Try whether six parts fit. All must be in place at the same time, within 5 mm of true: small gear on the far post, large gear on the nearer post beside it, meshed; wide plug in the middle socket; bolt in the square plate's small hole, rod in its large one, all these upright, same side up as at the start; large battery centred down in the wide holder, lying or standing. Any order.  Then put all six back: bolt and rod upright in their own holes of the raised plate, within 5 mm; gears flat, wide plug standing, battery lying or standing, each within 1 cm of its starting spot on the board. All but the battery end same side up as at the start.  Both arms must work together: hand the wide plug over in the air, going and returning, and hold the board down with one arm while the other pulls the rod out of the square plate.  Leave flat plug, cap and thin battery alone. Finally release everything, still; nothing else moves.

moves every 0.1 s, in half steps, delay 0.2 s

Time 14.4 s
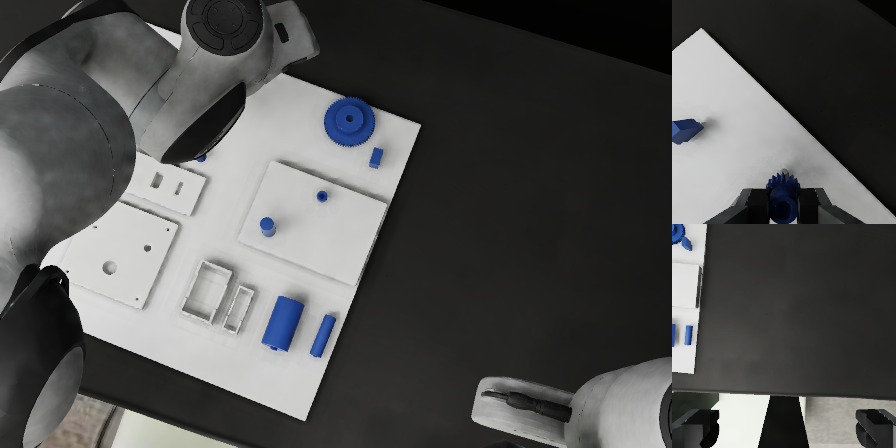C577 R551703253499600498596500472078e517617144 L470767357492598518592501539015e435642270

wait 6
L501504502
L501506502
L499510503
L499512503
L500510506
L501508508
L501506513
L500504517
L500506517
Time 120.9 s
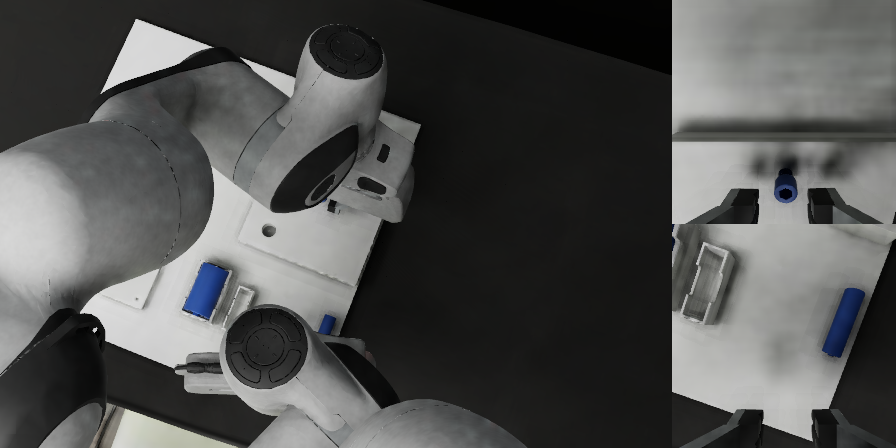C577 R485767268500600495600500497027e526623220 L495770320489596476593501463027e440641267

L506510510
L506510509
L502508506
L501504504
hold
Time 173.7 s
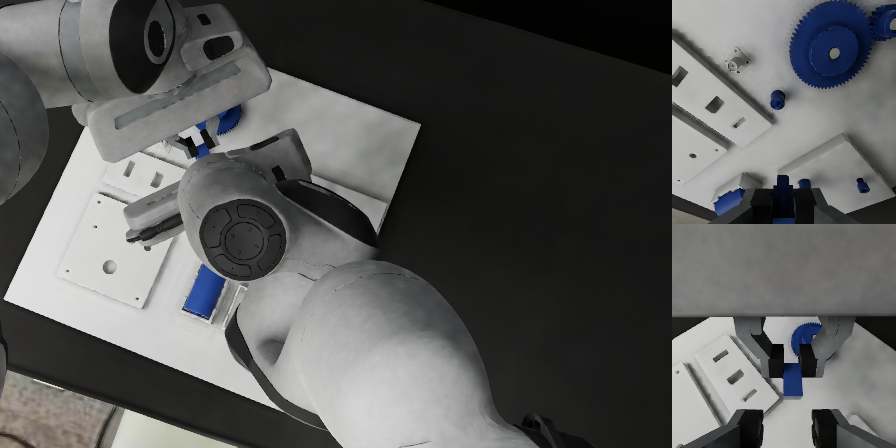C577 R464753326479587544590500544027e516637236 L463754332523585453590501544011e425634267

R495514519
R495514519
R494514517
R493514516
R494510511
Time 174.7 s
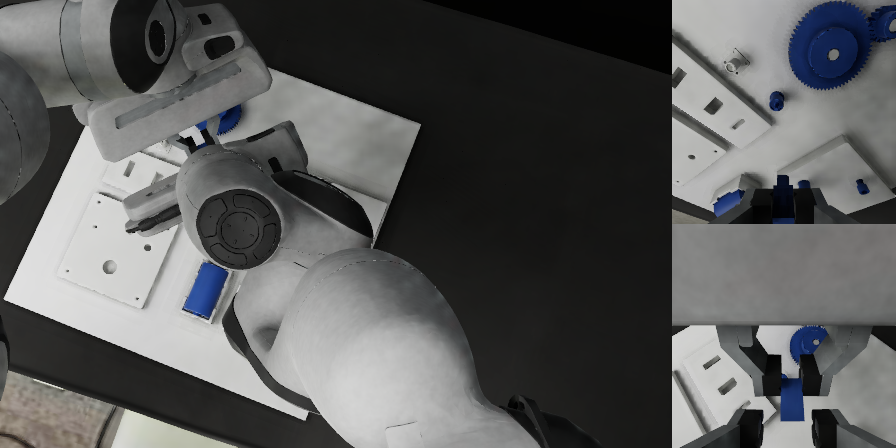C577 R464756329479587545590499544027e514641238 L463755333523585453590501544011e425635268

R499496498
R500496496
R501496497
R501498497
R501498497
R503498497
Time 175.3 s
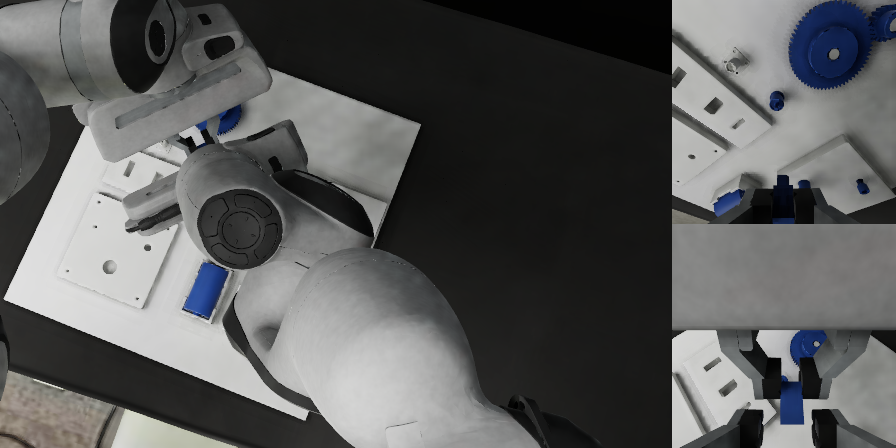C577 R463756329478587545590500544027e514641238 L463755332523585452590501544011e425635268

R503498497498502501478
R503498497498502501478
R500498496498500501492
R500498496498500501495
R500498496498500501495
R499498496498500501495
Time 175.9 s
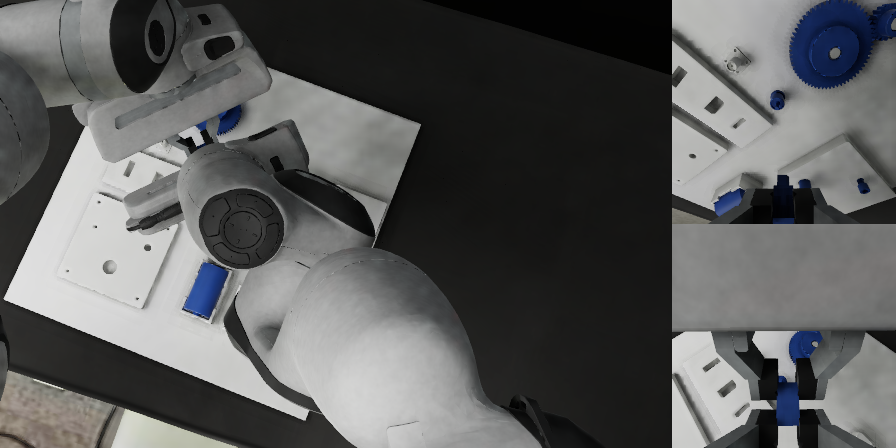C577 R464756329478587545590500544010e515641238 L463755332523585452590501544011e425635268

L498500501502500499518
L499500503502500499518
L499500503502500499516
hold
R504502500
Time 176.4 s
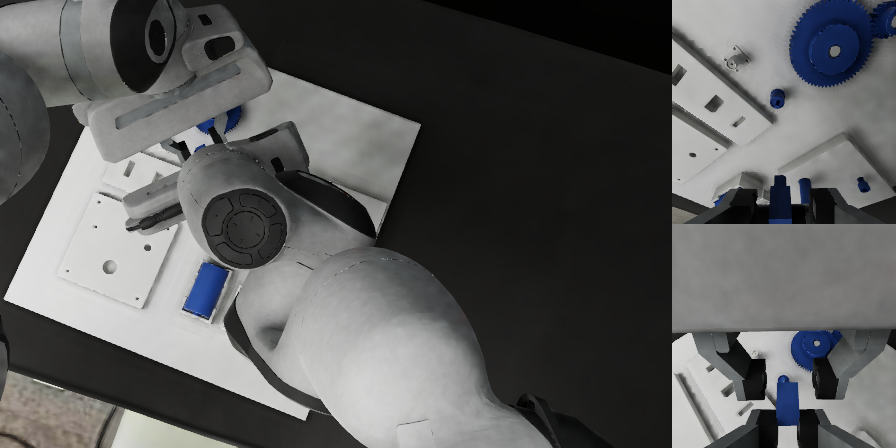C577 R463755329477587544590502543010e516641239 L463754332523585452590501544030e425635268

R506500500
R504500500
hold
R511500489 L493496509
R516502476 L489490520
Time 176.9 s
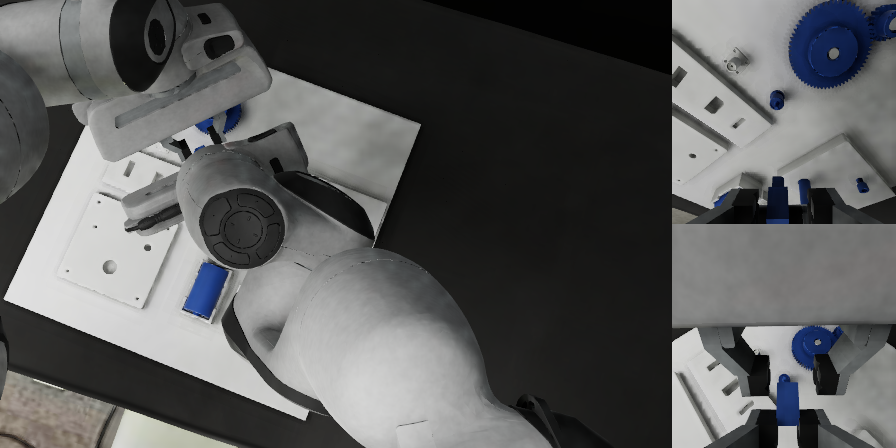C577 R463755329478587544590501543010e515640238 L463754333523585452590501544027e425635268

R547506479499514498490 L480484542506502500500
R571508484499528498490 L475478562512506502500
R592512497498544501490 L485498564528520506524
R601512509499554503490 L496522560546534512524
R606514516501560504490 L509544550556544516513
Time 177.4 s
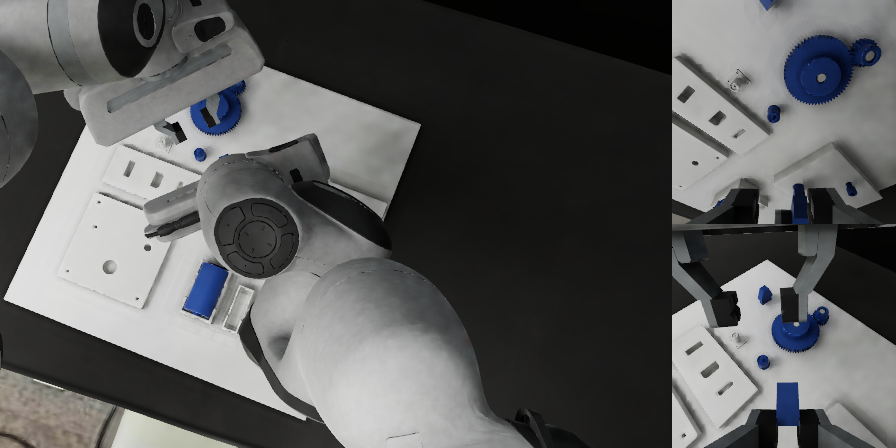C577 R474758326486589544594498534011e513638236 L460751340523588458590497544038e425635268

R607516519502562506490 L519554537560548521500
R606518522507562506490 L520558529557548524500
R605522525509562505490 L515558526556548527500
R599528527510560504490 L505562517539536521500
R594532529513558506490 L497568510521524515500
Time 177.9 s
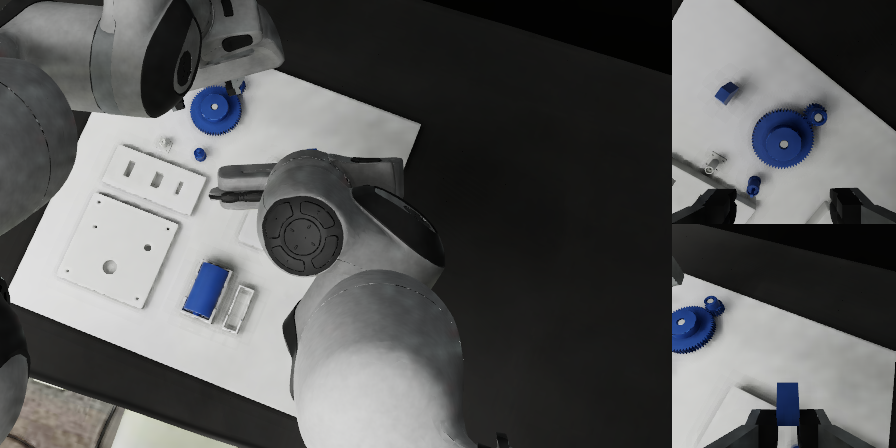C577 R498760329505589546600497495011e507638234 L464759350506599491598496519052e430636267

R562548527510542504490 L491558504510514509500
R533562523510526504490 L487546505505510507500
R505558522510512504490 L487530505502508506500
R491550525510504503490 L491516504502508506500
R485536528510500503490 L493510505502506506500
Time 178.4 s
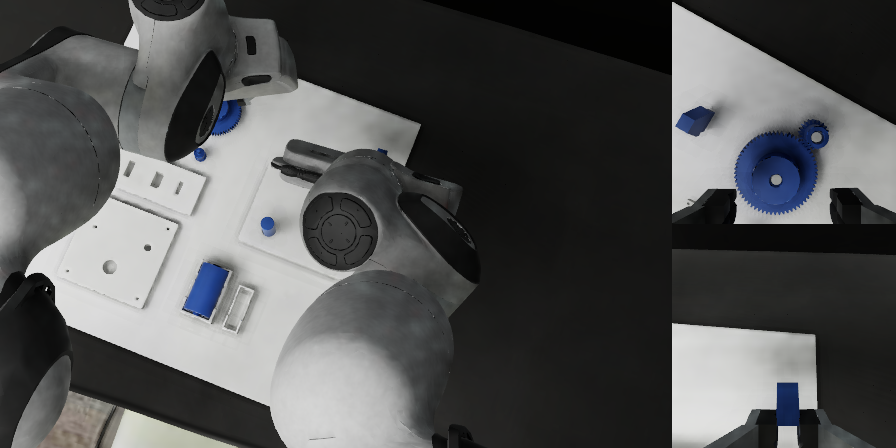C577 R512766330516588544595498469011e502642236 L465767350502600499599499511052e434639268

R483526528510500503490 L495508504502506506500
R485514528510500503490 L495508504502506506500
R487510527509500501490 L495508504502506506500
R486506525509498501490 L497508503501506504500
R486506525509498501490 L501506502
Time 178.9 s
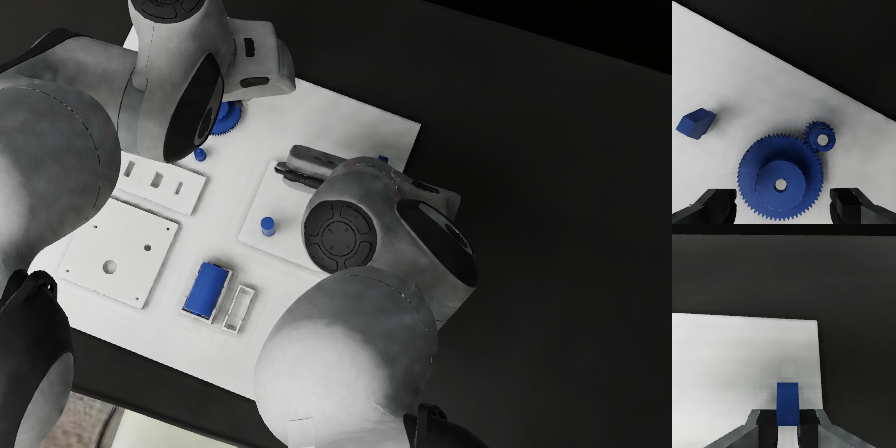C577 R512771330517588544595498468011e499647239 L464768351500600500599500510052e434640269

R486506523510498503490 L501504502
R487506522510498503490
R489508520507500501490
R493508514
R497504508
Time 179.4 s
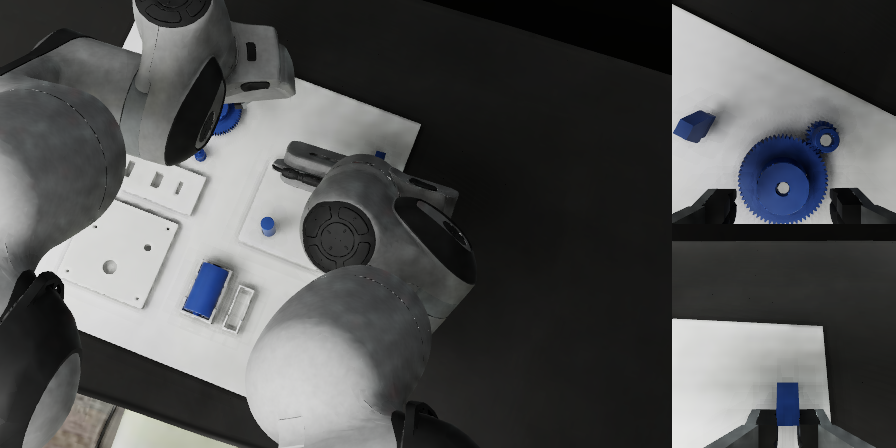C577 R511771332516587547595499468011e498648239 L464769351499600500600501508052e435640269

hold
R503496501
R504496499
R501496497
R500496496
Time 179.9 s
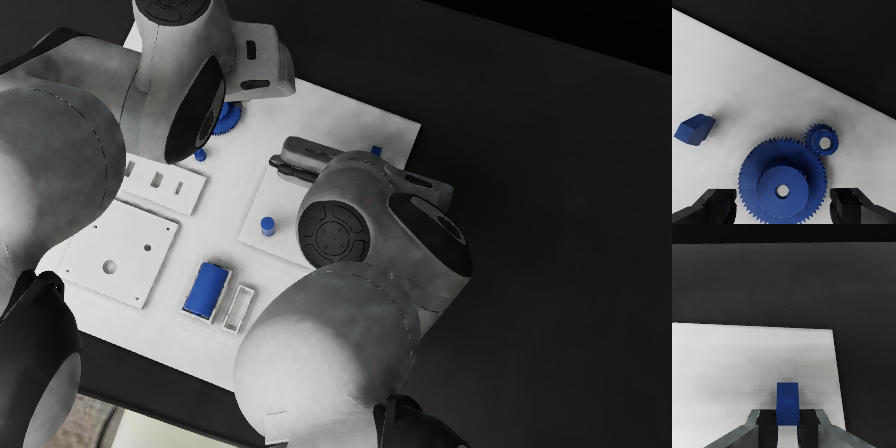C577 R511772333516586548595500468011e496651240 L464769351499600501600501508052e435640269

R500498496
R500498496
R500498496
R500498496
R500498496
R500500496 L499510498
R500502496 L499522498
R500504496 L500526500
R501506497 L501526502
R501506497 L501518504
R501506497 L501510504
R501506497500500500518 L501504504
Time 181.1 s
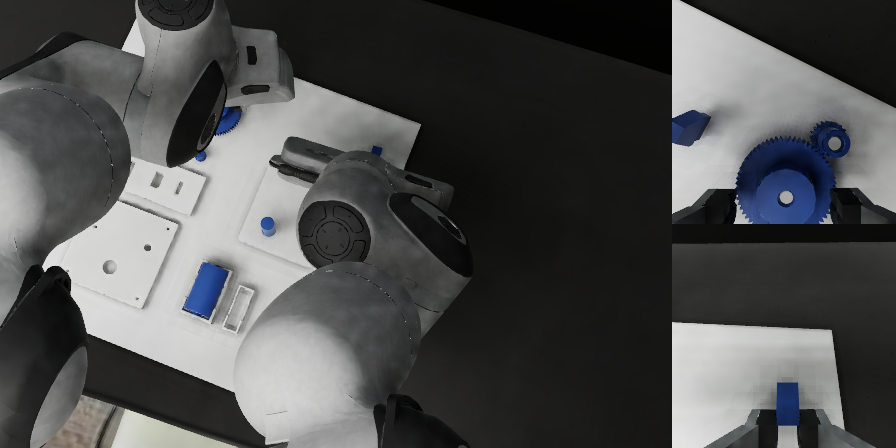C577 R511773333516586548595500468011e496651240 L463772350498600499600502508052e436642270

R501506497500500500518 L503500503
R499504498500500500516 L503500503
R500504500
hold
hold
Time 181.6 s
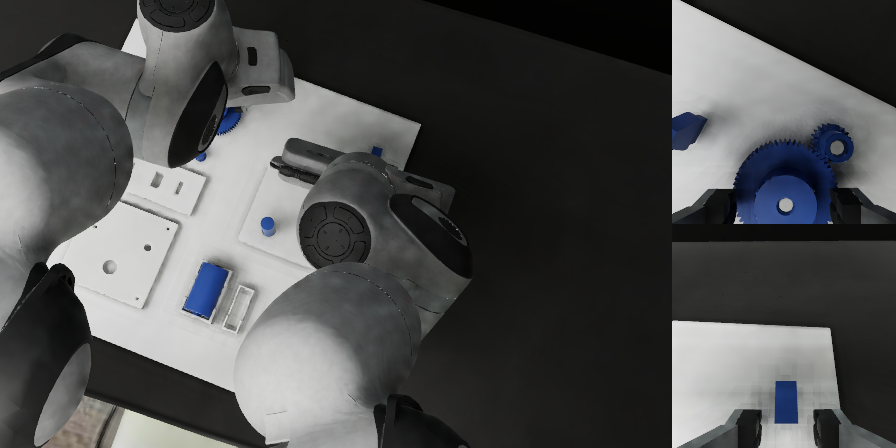C577 R511773333516586548595500468025e496651240 L463772351499600500600501508052e436642270

hold
hold
R499490503
R499476503
R500448500
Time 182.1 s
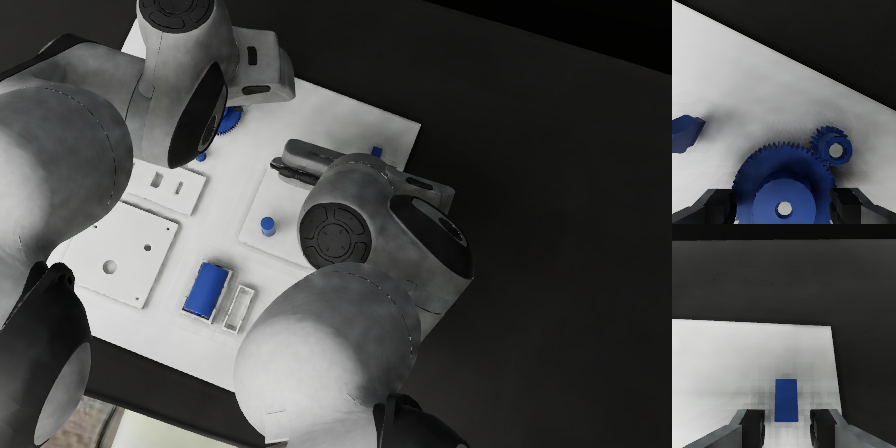C577 R511773333516586548595500468025e496650239 L463773351499600500600501508052e436643271

R503422497
R513388480
R527364461493500499500
R544366422485498500540
R555376390477496501540
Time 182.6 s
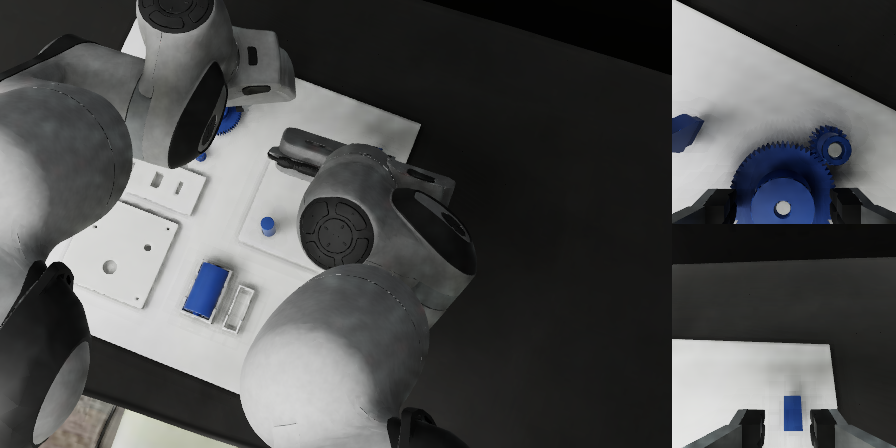C577 R511763334515585550594502467025e501643235 L464773351499600500600501508052e436643271

R559390362472494505536
R558398349470492506515
R556400344470492506505
R555400342470492506500
R552404341470492506500
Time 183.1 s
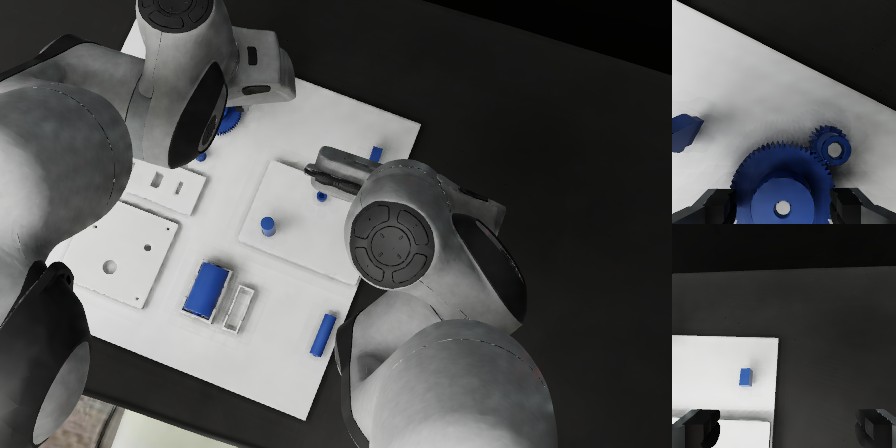C577 R523745317513591539594501466077e518624218 L464773351499600500600501508052e436643271

R552406341471490508500
R550408340471490508500
R550410340471490509500
R543416351473490509500
R539422361476490510500
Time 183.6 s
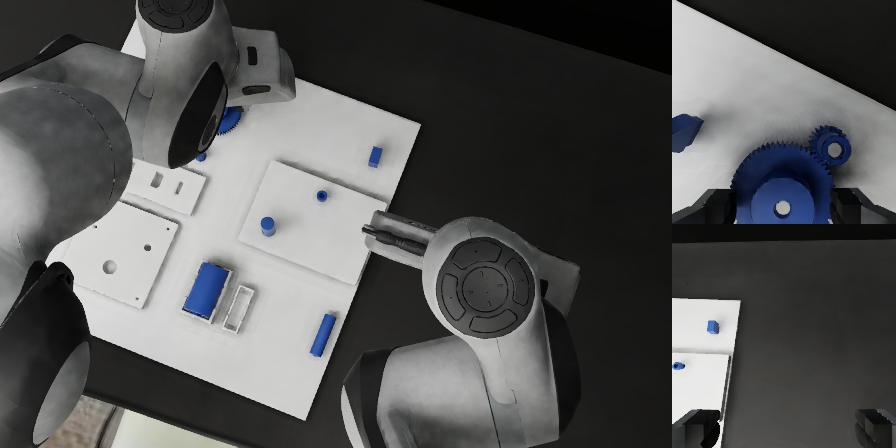C577 R535730293509597522594499467077e529613192 L464773351499600500600501508052e436643271

R529438389482490509500
R517454413487490510500
R504474440492492507500
R497486460494492507500
R493494473495492504500
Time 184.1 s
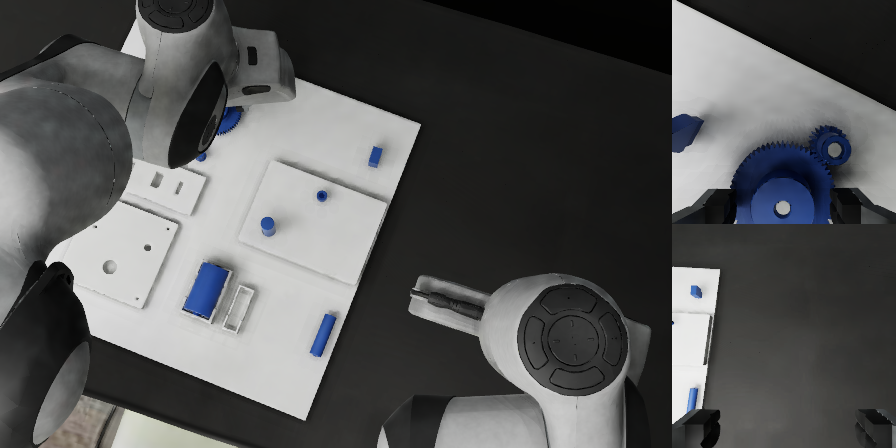C577 R541720277506599513595499468077e532611170 L464773351499600500600501508052e436643271

R495498476495492504500
R496498480495492504500
R496496480495492504500
R496494484495494504500
R497494488
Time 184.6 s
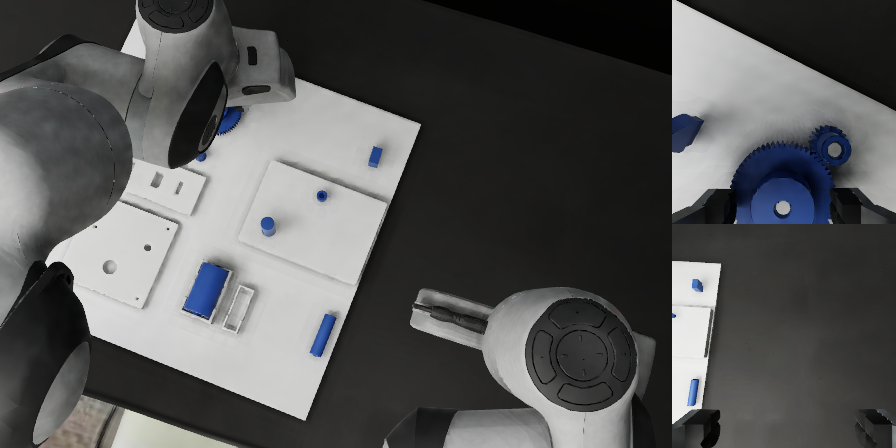C577 R541720275505599512595499469077e533611167 L464773351499600500600501508052e436643271

R500496494
hold
hold
hold
hold
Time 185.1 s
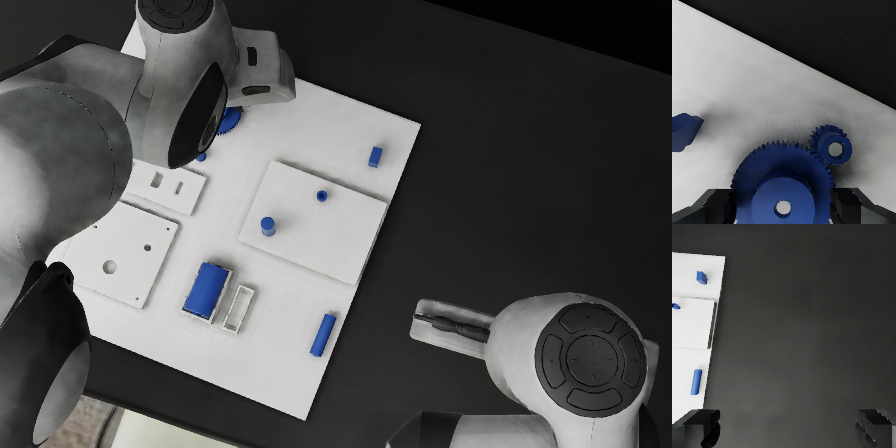C577 R541719273503599511596500471077e533611164 L464773351499600500600501508052e436643271

hold
L500498500500500500470
L500498500500500500470
L500498500500500500485
L500498500500500500489
L500498500500500500489
L500498500500500500489
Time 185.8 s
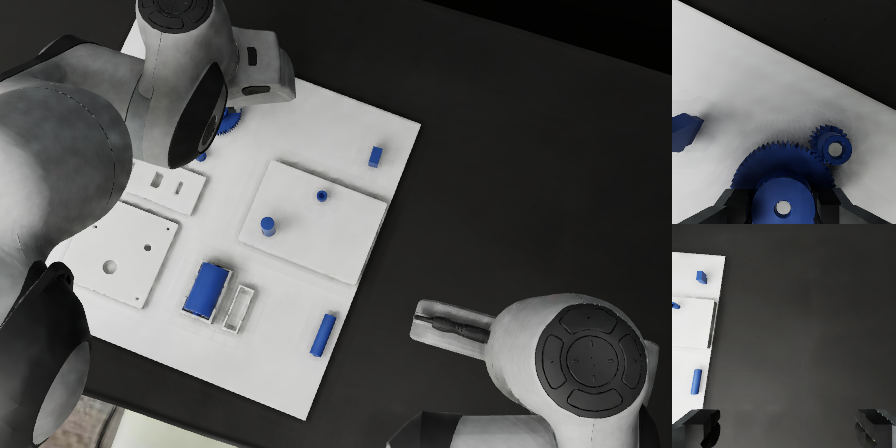C577 R541719273503599511596500471077e533611164 L464773351499600500600501508033e435642270

L500490500
L500484500
L500474500
L499466498
L499454498
L499446498
L526450496
L555460493
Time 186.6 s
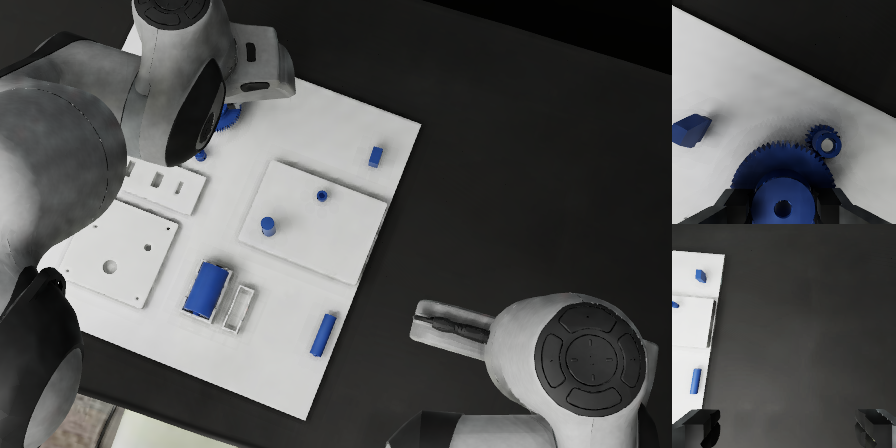C577 R541719273503599511596500471077e533611165 L464768351500600501600500508033e435640269

L599476484
L635490482497498503490
L657498484495496504490
L664506490496496506490
L651520500498494505490
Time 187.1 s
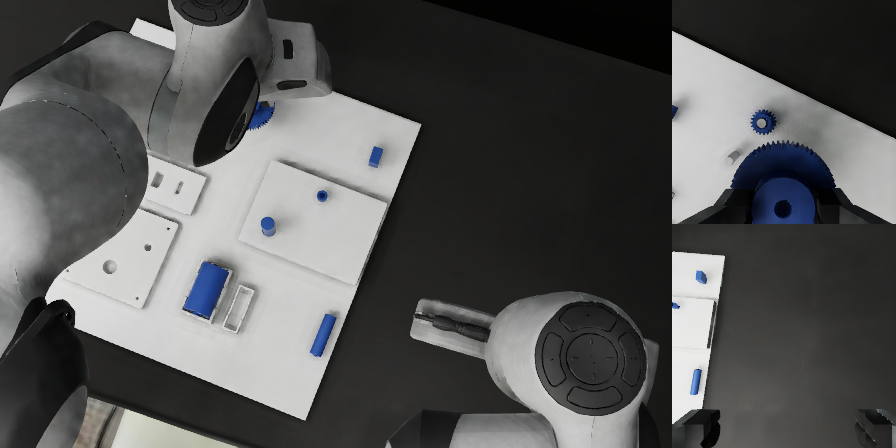C577 R541719273503599511596500471077e533611165 L481762348502600501600498506033e439639265

L637530507499494507490
L588550514499494507490
L549564519499494507490
L517560521499494507490
L503550523499494507490
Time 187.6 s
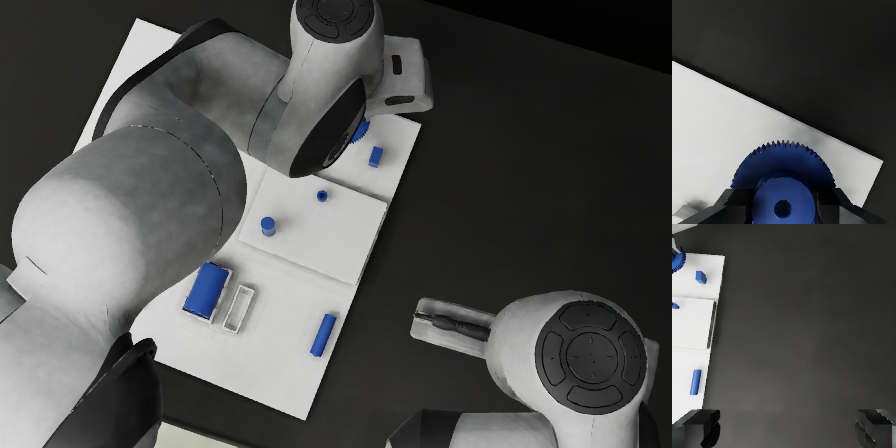C577 R541719273503599511596500471077e533611165 L504765344502600501600498506033e448645265

L502534521500496506490
L504524520502496506490
L506516519501496504490
L505514517501496504490
L505512517501496504490
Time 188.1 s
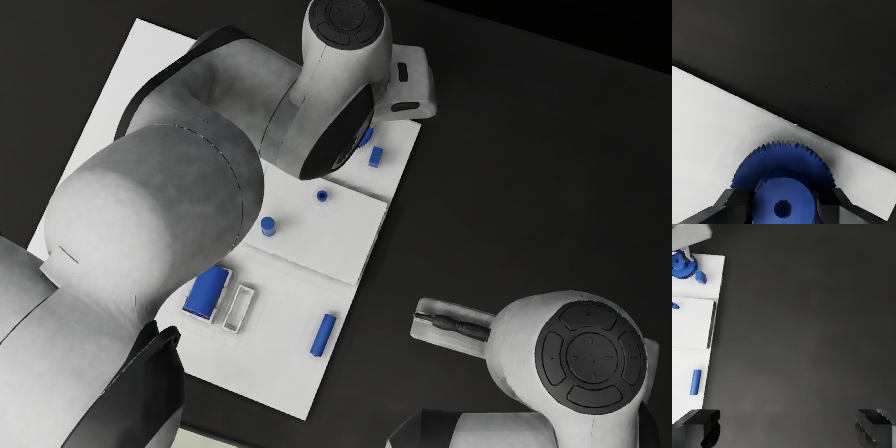C577 R541719273503599511596500471077e533611165 L504771345501600499600499507033e451650267

L504512516501496504490
L504510516501496504490
L503510514
L501508508
L500504504
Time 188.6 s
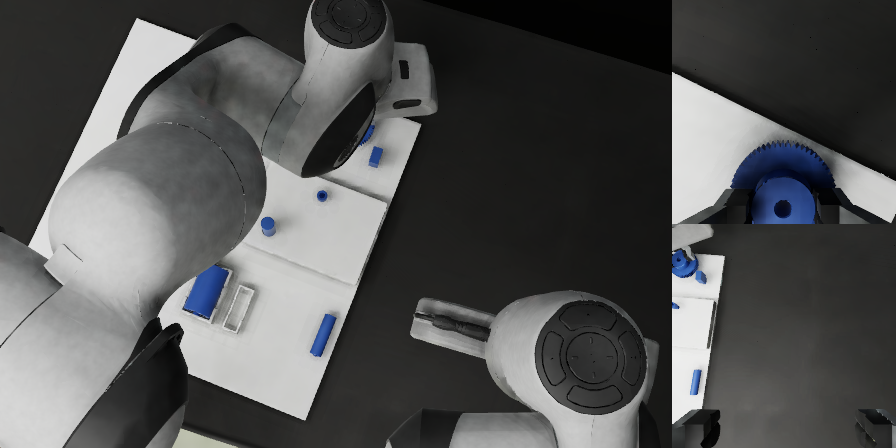C577 R541719273503599511596500471077e533611165 L505772347501600500600499508033e451651267

hold
hold
L499496498
L500496496
L499498496
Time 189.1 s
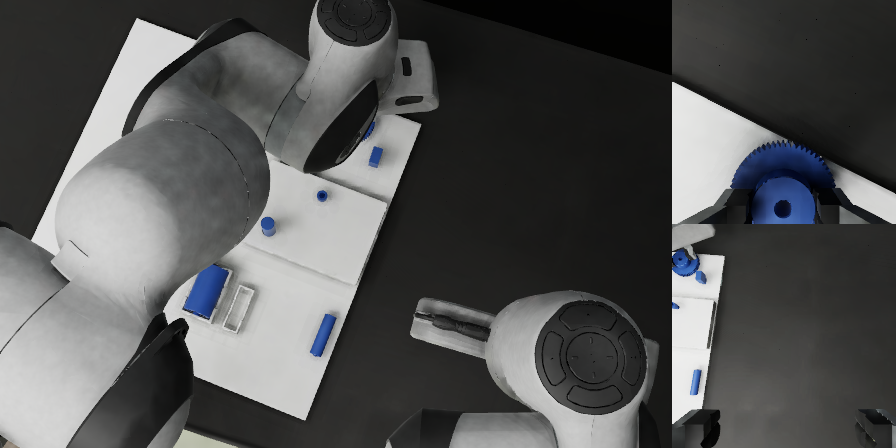C577 R541719273503599511596500471077e533611165 L505772348500600500600500509033e451653268

L499498496
L499498496
L499498496
L499498496
L499500496
L499504496
L499506496
L499508496
L499508496
L499508496
L499508496500500500519
L497508497500500500519
L497508499500500500516
L500506500
hold
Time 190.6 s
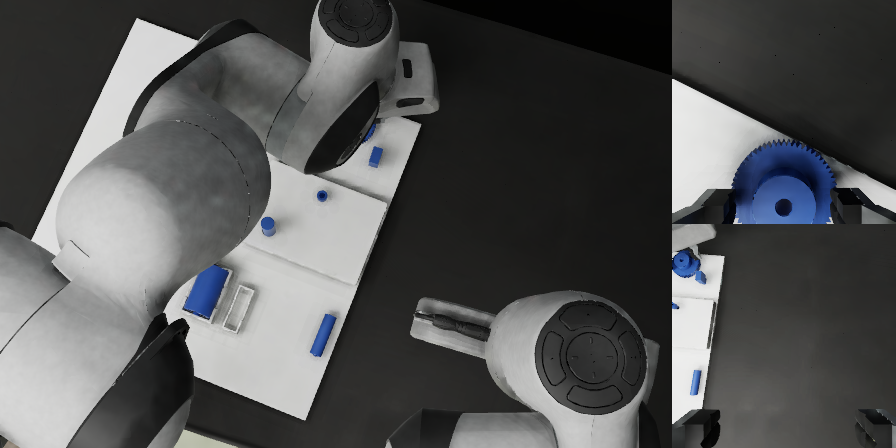C577 R541719273503599511596500471077e533611165 L505773347499600500600501508053e451653268

hold
L501488502
L501474502
L486454508502496499500
L470434512502492499500
L427438523500482500500
L386450529499472503500
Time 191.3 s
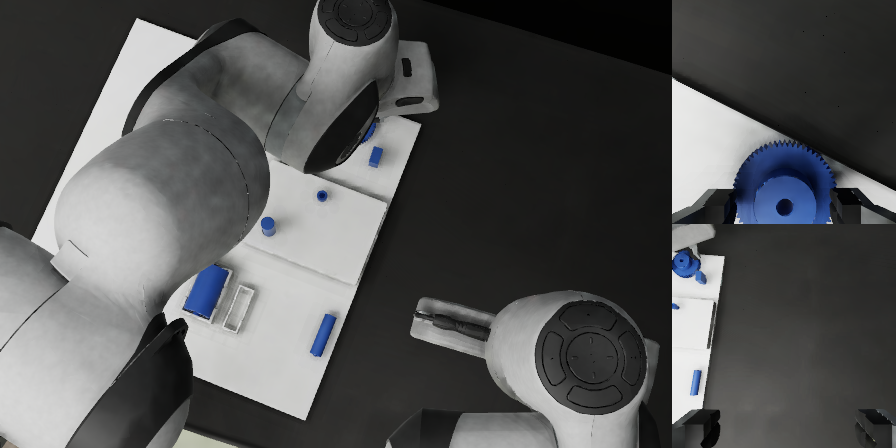C577 R541719273503599511596500471077e533611165 L504771348500600501600500509052e450651268

L360464533499466503500
L349472533498464501500
L360476528497464499480
L372478526499464498480
L415498515499474498494
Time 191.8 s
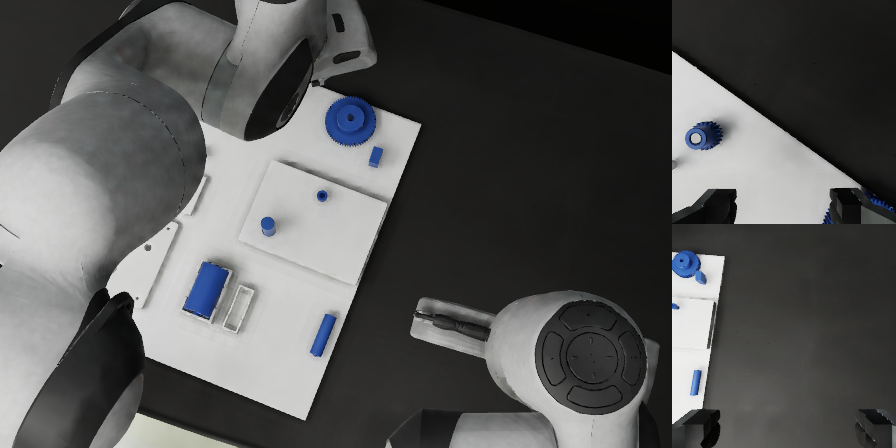C577 R541719273503599511596500471077e533611165 L481766357498600500596502528038e443646269

L452516504501484497508
L485522495501490497500
L501524493501494497500
L507516495
L508508499
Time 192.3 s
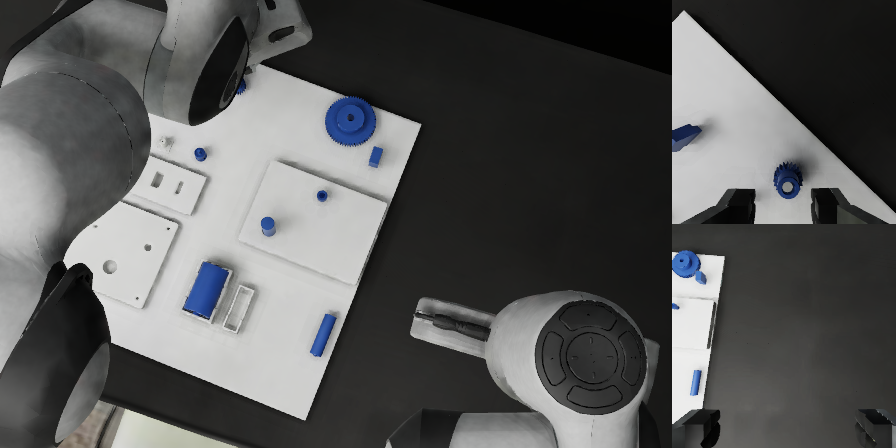C577 R541719273503599511596500471077e533611165 L469767359498600499593502538031e438645271

L508502499
L509500501
L509500501
L509500501
L506500500
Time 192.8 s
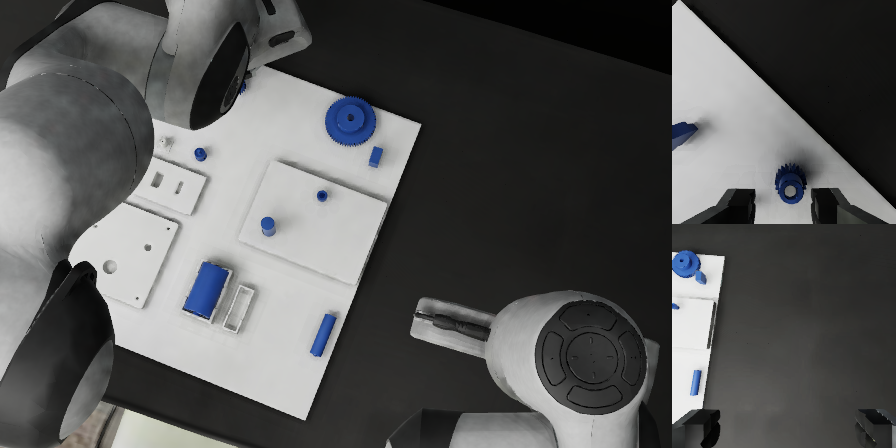C577 R541719273503599511596500471077e533611165 L469769359498600499592502538031e439646272

hold
hold
L494500502
L494500502
hold
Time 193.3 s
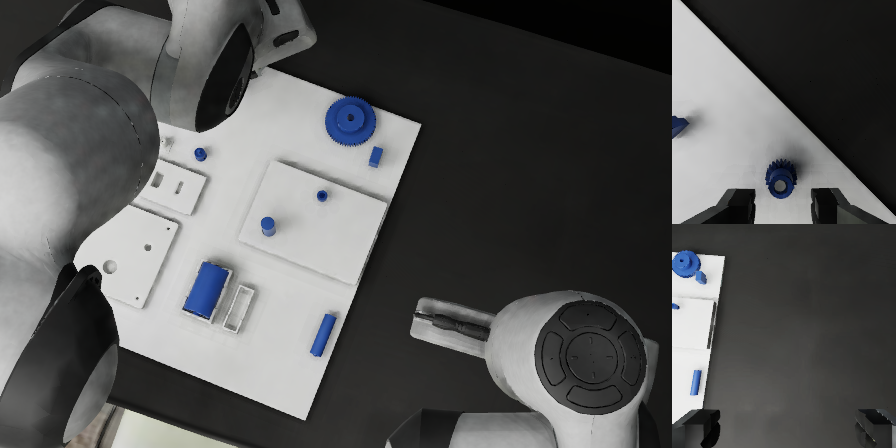C577 R541719273503599511596500471077e533611165 L470769359499600500592501539031e439646271

hold
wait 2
L500510500
L498522501
L499526503
L501526502
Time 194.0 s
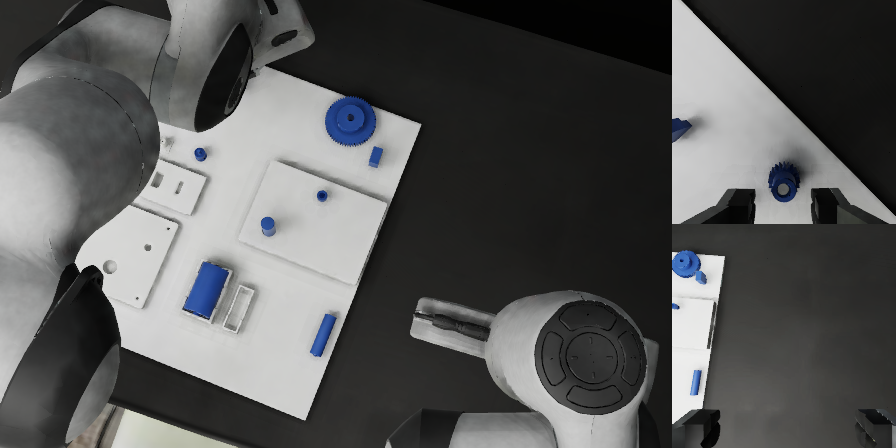C577 R541719273503599511596500471077e533611165 L470769359499600500592501540031e440646271

L501518504
L504508505
L505502507
L505498507
L505498507
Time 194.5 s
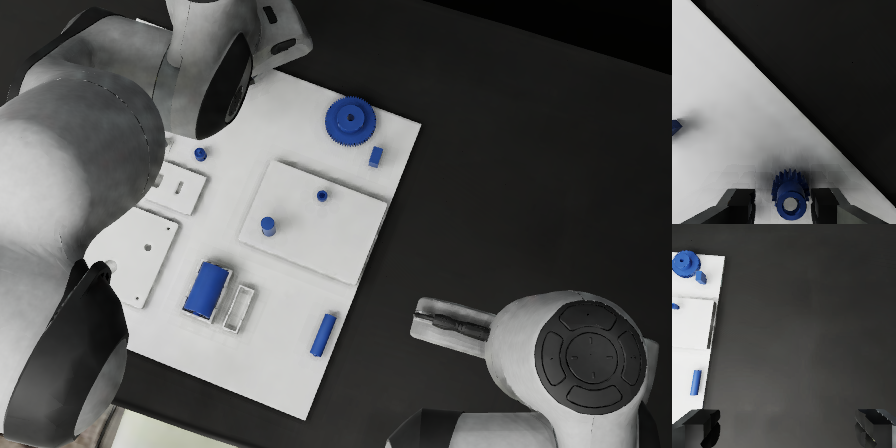C577 R541719273503599511596500471077e533611165 L469773358498600500592502540031e440648272

L505498507
L504498505
L503500503
hold
hold
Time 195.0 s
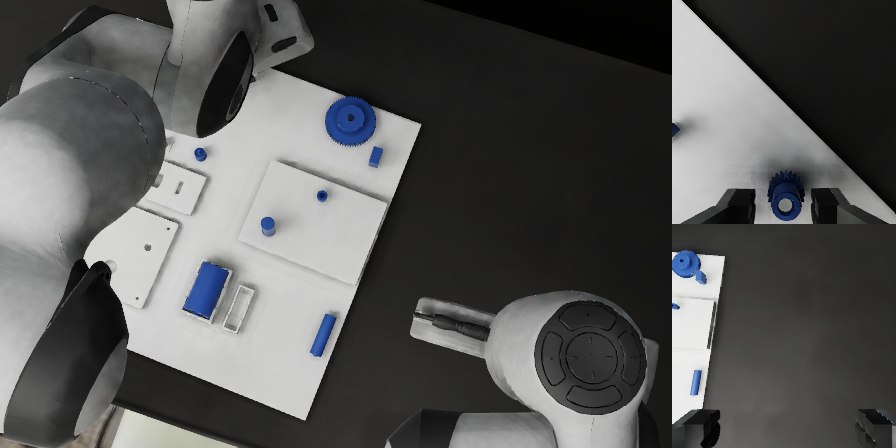C577 R541719273503599511596500471077e533611165 L470772359499600501592501539031e440648272

hold
hold
hold
hold
hold
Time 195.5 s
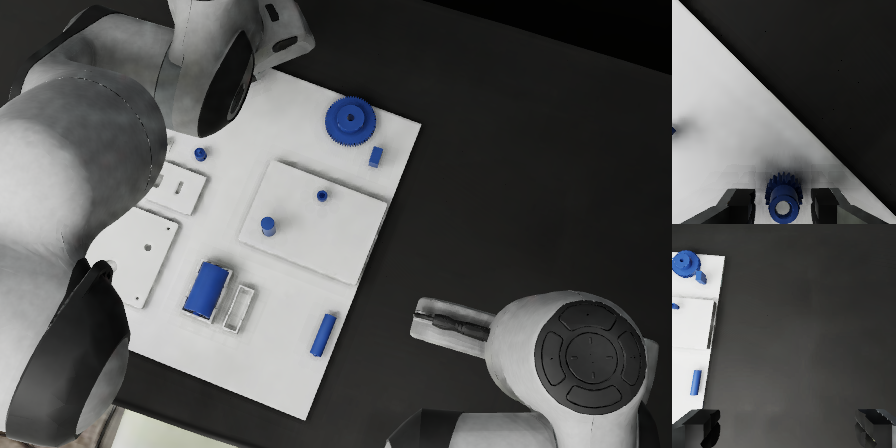C577 R541719273503599511596500471077e533611165 L470773359499600500592501539031e440648273

hold
hold
hold
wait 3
L500500500500500500475
L500500500500500500475
